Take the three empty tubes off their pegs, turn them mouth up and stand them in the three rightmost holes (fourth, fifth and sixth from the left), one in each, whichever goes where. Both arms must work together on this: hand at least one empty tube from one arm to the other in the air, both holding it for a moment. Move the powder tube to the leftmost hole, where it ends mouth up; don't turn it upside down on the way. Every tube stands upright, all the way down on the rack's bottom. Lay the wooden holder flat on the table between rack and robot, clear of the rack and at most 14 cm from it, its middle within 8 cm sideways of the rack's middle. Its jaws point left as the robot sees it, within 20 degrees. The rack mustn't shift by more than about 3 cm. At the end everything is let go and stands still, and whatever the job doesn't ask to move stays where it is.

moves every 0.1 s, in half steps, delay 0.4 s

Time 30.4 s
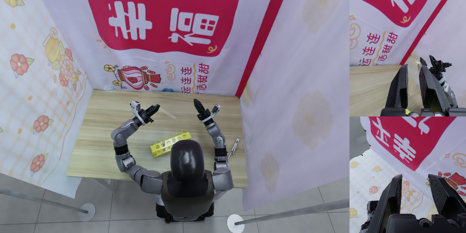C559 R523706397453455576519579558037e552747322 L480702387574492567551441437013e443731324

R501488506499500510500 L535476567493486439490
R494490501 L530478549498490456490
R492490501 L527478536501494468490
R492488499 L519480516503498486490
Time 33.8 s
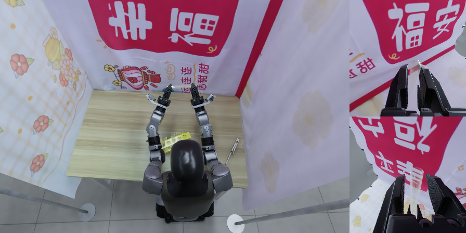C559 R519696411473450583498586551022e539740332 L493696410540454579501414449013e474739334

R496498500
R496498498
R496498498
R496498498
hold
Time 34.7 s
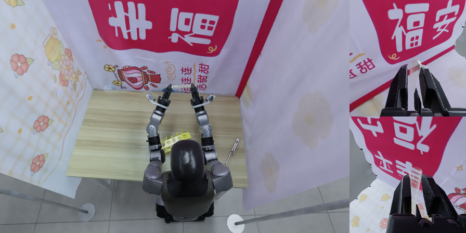C559 R518696411473451583499586551014e539740332 L493696410540454579501414449013e474739334

R524502496503498488490 L463510483
R514510475506494470490 L447524465503502506500
R497518458509490459490 L436532455509506515500
R481522438513488443504 L455546440519514536500
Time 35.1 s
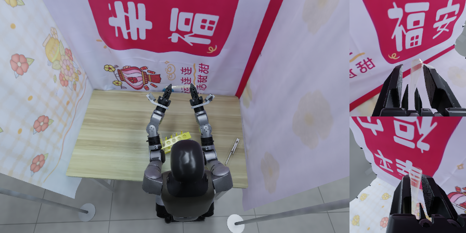C559 R518696411472451583499586551014e539740332 L493696410541454579501414449028e473739333

R468522429515484435500 L477554434528524552500
R466524425516484431490 L490566433531528563500
R472526425516486431490 L491574435529526565500
R474528426516486431490 L489580437527524564500
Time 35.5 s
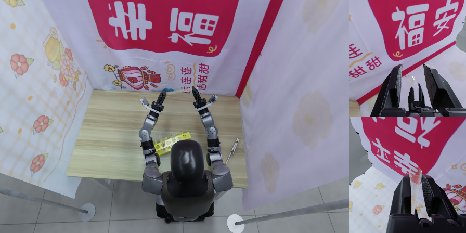C559 R519697406459454579515582555014e546741330 L485701404546455577507416447029e466742329

R478528428514488433490 L485576437529524565500
R478528428514488433490 L483576436531524567500
R480528428514488433490 L477576438531522567500
R480530430514488433504 L477574438533522567500
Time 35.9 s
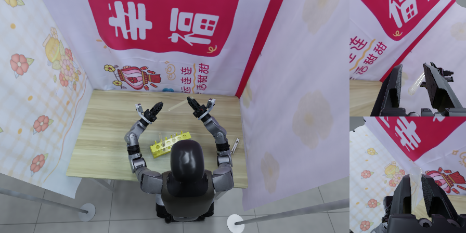C559 R512701393435469569540564566014e558741327 L482712392572465559526434429029e450741323

R481532434513488435500 L477570436535522567500
R480550450511490445490 L479564440533522563500
R481564466508492454490 L478558446533520559500
R481572486505498466504 L479542460526514544500
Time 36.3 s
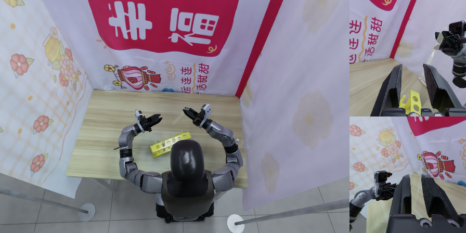C559 R506706378420498560557531577014e568735327 L480727379592493539534463413029e441737316

R486570501506502472500 L482530470519508534500
R491554509503504482490 L485512487512502519500
R497546510503504486490 L486502497507498509500
R505524512500504494504 L486498503
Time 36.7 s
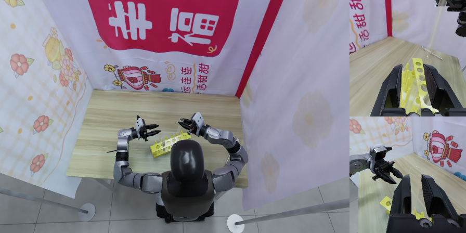C559 R501715369417518553555510583014e571731329 L478737369595516527530488405029e436734311

R509510513 L486498503
R511498513500506502490 L486498503
R513496515500508502490 L486498503
R513496515500508504504 L488496505
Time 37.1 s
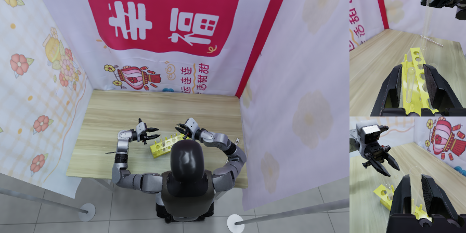C559 R498725367419526552554501584014e569732329 L477739366594525525526497404029e435734309

R511496513498506504500 L492496503
R511494513500506504490 L494498501
R507494511 L498500502
R503496506500502502504
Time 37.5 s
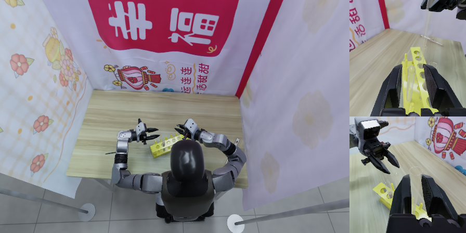C559 R497726367419527551553500585014e569733328 L477740366593525525527497404029e435734309

R502500504
R502500500500500500490
hold
R500500500500500500504
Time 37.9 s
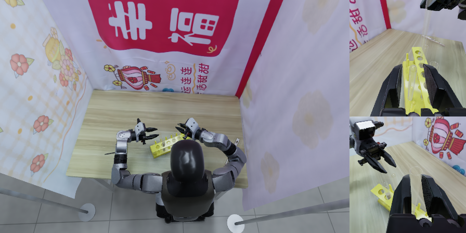C559 R499725369420526553555501583014e569733328 L476739367593525527528498404029e435734309

hold
R500500500500500500490
R500510500 L508512501
R502522500500500498504 L514522501
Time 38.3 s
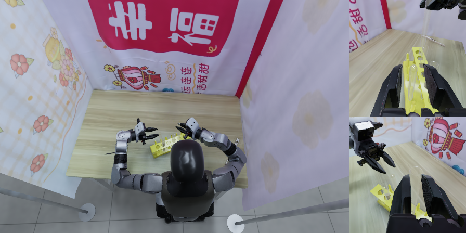C559 R499725369420526554556501583014e569733328 L476739367593525527528498404029e435734309

R502532500 L520532502
R498534498500500498490 L520538504
R498538498 L518536503
R496544498502498500504 L516534503
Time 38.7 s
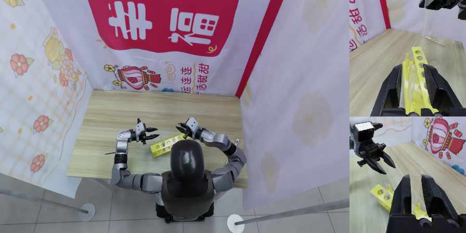C559 R499726369420526554556501583014e569734327 L476740367593525526528498404029e435734309

R494550498 L510520501
R494550500502498500490 L504510500e496494500
R494536498 L502504498e492490499
R496530498502498500504
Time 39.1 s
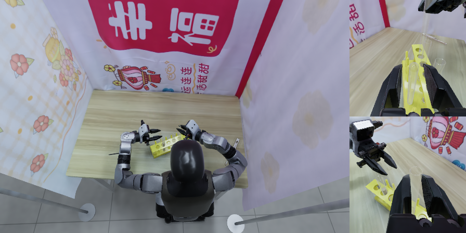C559 R500733370421527554557501582014e570736323 L480746368593525526528498404029e437737309

R494528496 L504498498
R494530496500498502490
R494524496
R496516496500498500504
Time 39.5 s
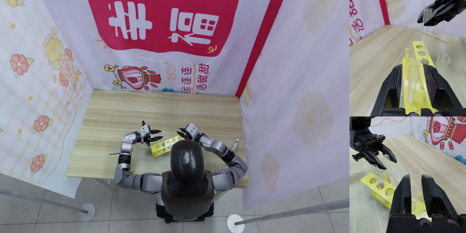C559 R500741370421527554557501582014e571739319 L480748368593526527528498404029e437737309

R494512496 L500500500500502500478
R494512496500498500490 L500502500500502502478
R494514496 L500502500500500502488
R496514496500498502504 L500502500500500502495
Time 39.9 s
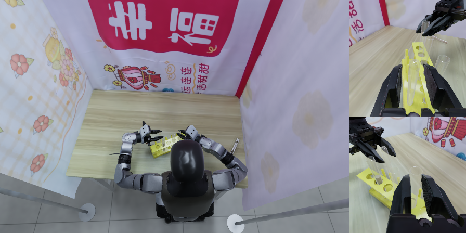C559 R500746370421527555557501582014e571741316 L481747368593525526528497404029e437737309

R494512496 L500500500500500500495
R494512496500498502490 L500502500500500500495
R494508496
R497504494500500500504 Le494492500
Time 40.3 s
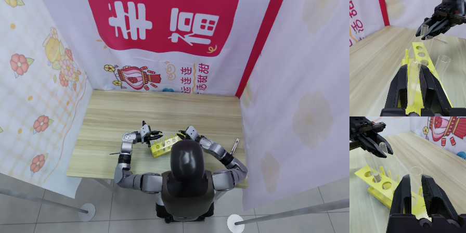C559 R500748370421527554557500582014e570742316 L481748368593525526528498404014e437737309

R497502494 Le494492500
R497502494498498500490
R497502494
R495504494498498500504
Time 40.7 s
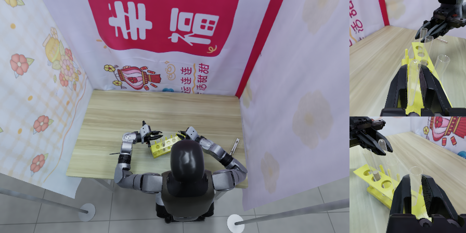C559 R500749370420526554556501583014e570742315 L481748368593526526527498404014e437736309

R496502496
R496502496498498500490
hold
R498500498500500500504
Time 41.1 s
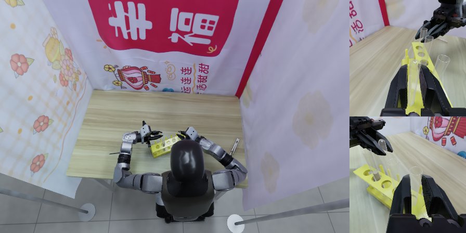C559 R500749370420526554557501582014e570742315 L481748368593525526527498404014e436736309

hold
R500500500500500500490
hold
R500500500500500500504
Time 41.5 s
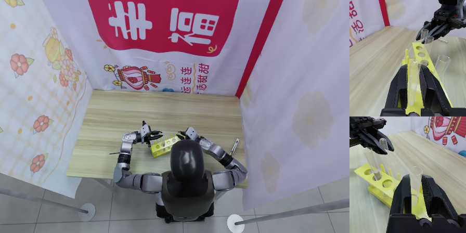C559 R499749369420527554556501583014e570742315 L481748368593525526528498404014e436736309

R500500500500500500514 L500482500
R502500500500500500510 L500464498
R506484497500500500506 L502444498
R513468493 L504426500504502496490
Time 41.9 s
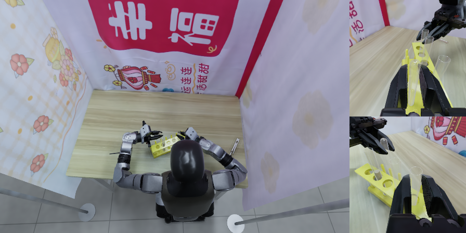C559 R499749369420527554556501583014e570742315 L481748368593525526528498404014e436735309

R525442488500502504500 L502420502506502497490
R531426489500502506500 L502420500
R535418511496506530500 L502420500
R539422533490510549500 L502420500
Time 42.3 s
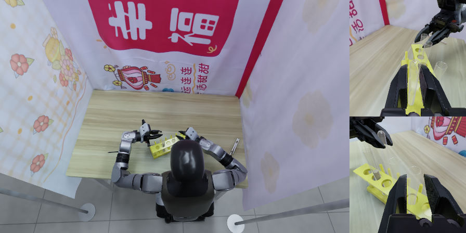C559 R500748369420527554556501583023e571742315 L480743367593527526528496404014e435733309

R544424556486514567505 L496414502501498492490
R547426566486516571505 L490408503499496488490
R549428568486516573506 L483396515492490471490
R549430564484516573500 L476388528488482455490
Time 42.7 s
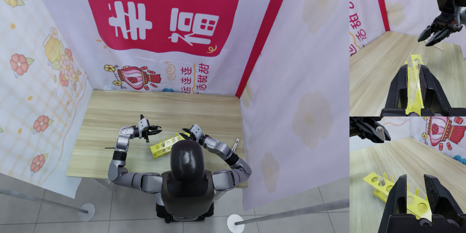C559 R505736369419518555558511581023e573740314 L480730368593527525527497404013e432726312

R551430564484516573505 L492410546481476440490
R551428564486516571500 L509436557478474432490
R551432564484516571505 L525456564476474428490e549564540
R551434564484516571500 L525458566478474430490e559568541
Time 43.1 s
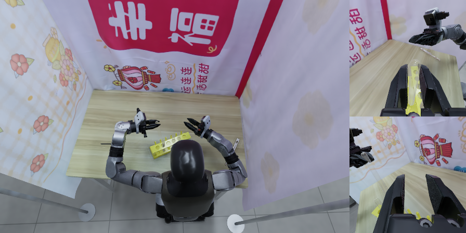C559 R511726379421493561555538574029e569743314 L479716370594519528530491405013e432722314

R553436563484516573505 L524458568478472432490
R551436562484516571500 L520460568478472432490
R547442558485514565500 L523460566478472432490
R542448552485512559500 L523458566480472432490
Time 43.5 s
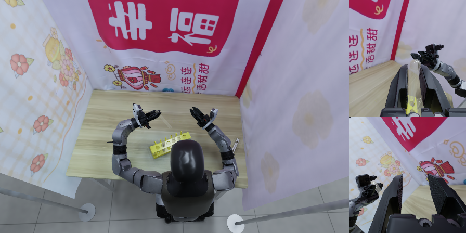C559 R519714389436468570539565565035e562746318 L481707380589488543536463414013e438729320

R531464539488508545500 L523456566482470432490
R522474530491506533500 L521454564482470432490
R509486515495504518500 L519460560481472436490
R500492506497500508500 L521466556483474442490
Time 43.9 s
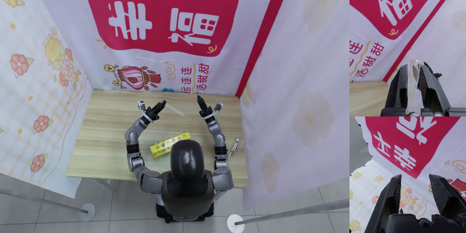C559 R527703400460453579514582556039e553746323 L487703393570464562530436429013e452739325

R494494500 L518476544485480459490
R492492497 L517480532490484471490
R490492497e488498503 L513484513497492488490
R490492497e488498503 L512486503500498494490
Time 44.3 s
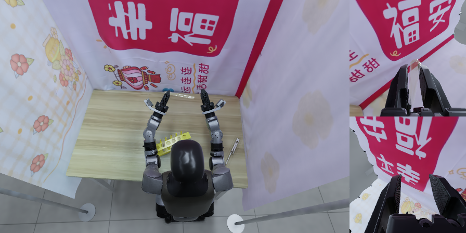C559 R531699405473451583501586551039e548745326 L491698404540451577510418443013e470743329

R490494499 L514484495
R494494500 L517482493506502500490
R496496500 L519482494506502502490
L519480494506502502490
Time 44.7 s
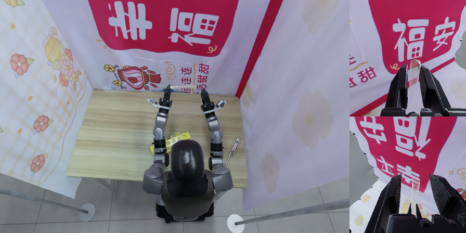C559 R531699405474451583499586550039e547745326 L491697410523452585500413451013e479742331

L517484493506504502490
L510490495
L506494497
L502496498
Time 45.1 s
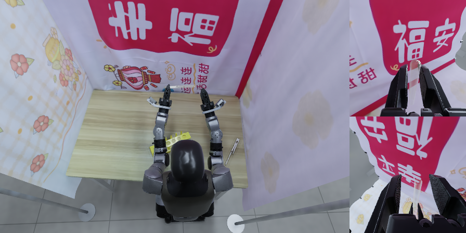C559 R531698405473451583499586551039e547745327 L491697411522452585500413450013e479741331

hold
hold
hold
R487496507
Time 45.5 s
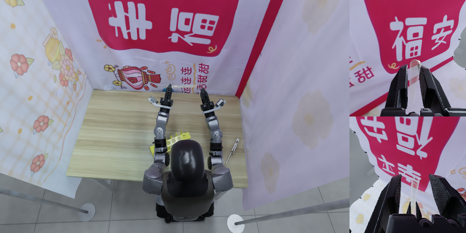C559 R531698405473451583499586551039e546745327 L492695410524450584500414449013e479741331

R473494514
R464494519
R466496519
R468498517
R475500514
R481500508500500498500
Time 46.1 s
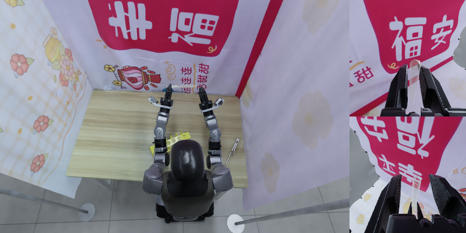C559 R528697406473450582498586551039e545744328 L492695410524450583500414449013e479741331

R485498507
R483498507
R483498509
R483498509
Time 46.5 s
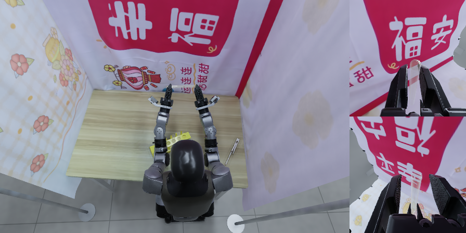C559 R523696409473451583499586551039e542742331 L492695410524450583500414449013e479741331

R488498505
R490500503500500498469
R494500501500500498469
R494500501500500498482
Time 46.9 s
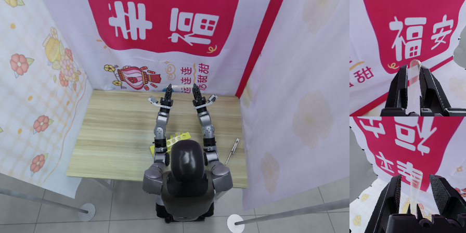C559 R521696410473450582499586551039e540741332 L492695410524450583500414449013e479741331

R496498500500500500495
R496498500502500500495
R496498500502500500495
R496498500
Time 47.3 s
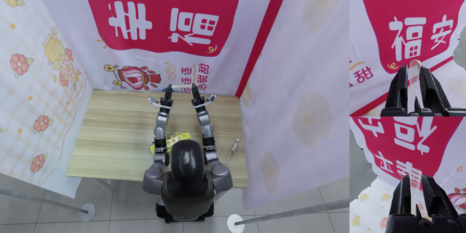C559 R520696411473451583499586551015e540740332 L492695410524450583500414448013e479741331

hold
hold
hold
L500500500498500500517
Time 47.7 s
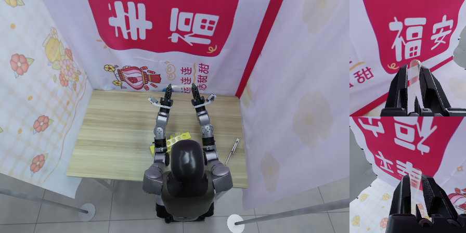C559 R519696411473451583499586551015e540740332 L492695410524450583500414448013e479741331

L500500498498500500517
R508500497500500494490 L485506491500500500513
R522504496501498488490 L469510483
R516510475505496468490 L450522470501502506500
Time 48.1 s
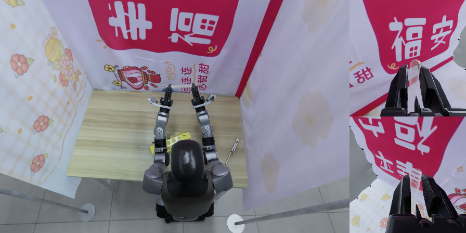C559 R519696411473450582499586551015e540740332 L492695410524450583501414449016e479741331

R503516458508494454490 L439526457501502510500
R491520441511490443490 L455542442505508533500
R480520432511488435490 L478548428510514551500
R480522428512488431490 L496554423511518565500
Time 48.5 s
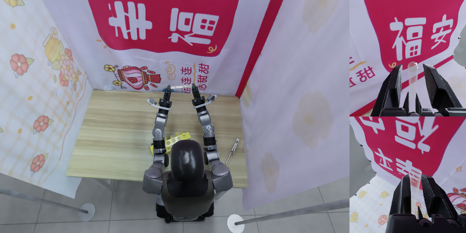C559 R521696410467452581507585553015e544740331 L489697407526451583502414449029e475744328

R482522426512488429490 L501554420512520567500
R482524426512488429490 L502558422510520567500
R484528426512488433490 L498562424510518569500
R488528429512488433490 L490560425512516569500
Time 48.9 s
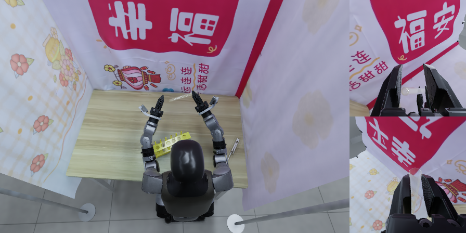C559 R518700399446463576534573560015e555741328 L482706396543458580523420445029e463748321

R490528431512490433490 L486560425512514569500
R490530433510490433490 L484560426512514569500
R489530435511490435490 L482558426512514569500
R488546453509494445490 L480558430514512569500
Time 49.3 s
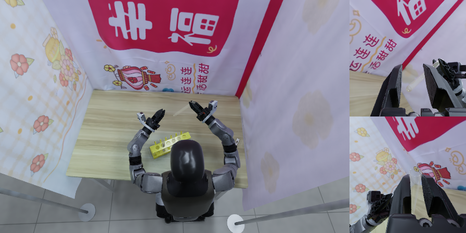C559 R515704386428485568556547568015e567737326 L483717382568477570546439436029e449746310

R485562467508496454490 L482558430514512569500e469470439
R483568485505498466490 L481550438515510565500
R488570499506502470490 L479544444515508561500
R494558505504504480490 L479534460512504547500
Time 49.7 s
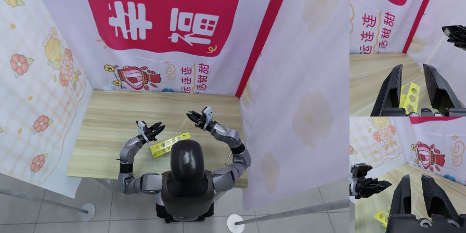C559 R511710375422511562563517576015e574731325 L482730368580505560558465426029e439741300

R497546508503504484490 L480522472511502535500
R505522508503506492490 L483506491508500519500
R509510509500506498490 L484500499505496510500
R511500509500506502490 L484498505504494504500
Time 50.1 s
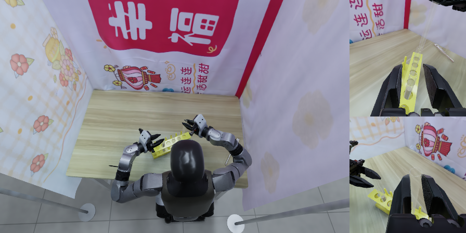C559 R506721371422523559561505579015e574730325 L481738358580527554559487420029e435737292

R513498511500506502490 L484498505502494504500
R513496511500506502490 L483500507500494502500
R513496511500506502490 L483500507500494502500
R511496511500506502490 L486502505
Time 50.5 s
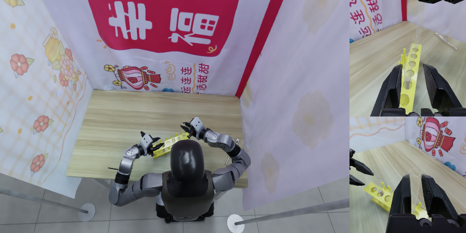C559 R505725370423527558561500579015e573732325 L481740355578533553557497418029e435735289

R509498509 L490500503
R506498504 L496500502
R504498502
hold
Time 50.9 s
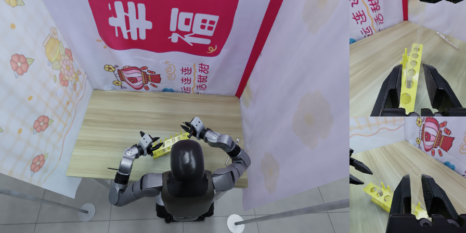C559 R506725371424527559562501579015e573732325 L480740356577534554558498419029e434735289

hold
hold
hold
R500512500 L506512504
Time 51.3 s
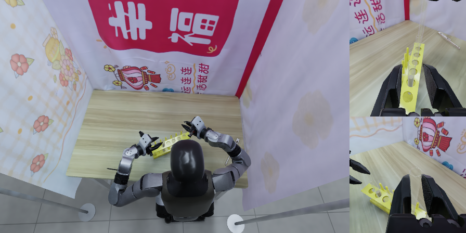C559 R506725372425526560562501578015e573732324 L479740356576534555559498419029e434735288

R502522500 L511524509
R500530500 L517536513
R494532498 L519540514
R492536497 L519536514
R492540495 L517534511
R492548497 L511520507
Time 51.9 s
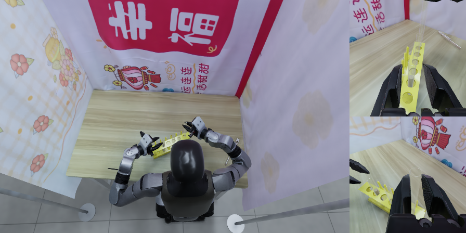C559 R507728372426527561564501577015e574733323 L480742357576534555559498419029e435736289

R494550498 L508510503
R492534497 L504500500
R492528495 L504498500
R492526495 L504498500
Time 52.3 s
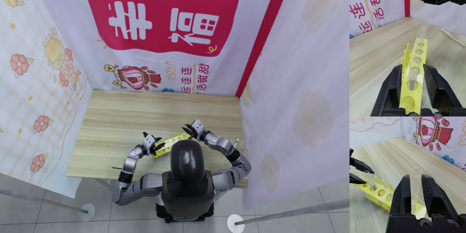C559 R507735372426528561564502577015e574737319 L483748359576534555559497419029e437739290

R492528495 L504498500
R492522495 L504498498
R493514493
R493512493 L502498498500500500478
